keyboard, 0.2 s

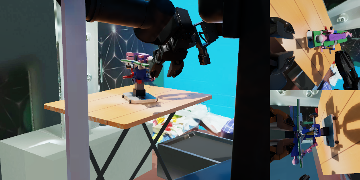R 91 130 1379, -88 39 -28, 28 -6 -96, 22. L 97 180 1172, -16 71 69, 98 0 22, 35. Camera 311, 0 20 98, 100 0 0

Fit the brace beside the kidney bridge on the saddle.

R> a3 f1 q1 j2 x22
